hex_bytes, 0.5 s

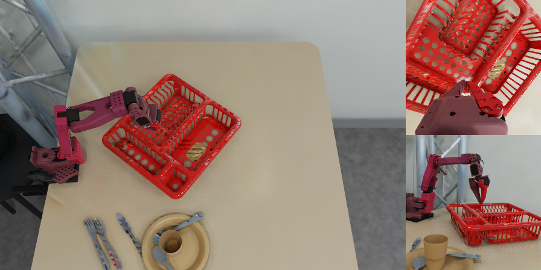R -119 805 419, 24 97 5, 97 -23 -6, 0. Camera 912, -1 90 44, 100 1 0

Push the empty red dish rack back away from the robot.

8008097FB7C681C7DDFFF
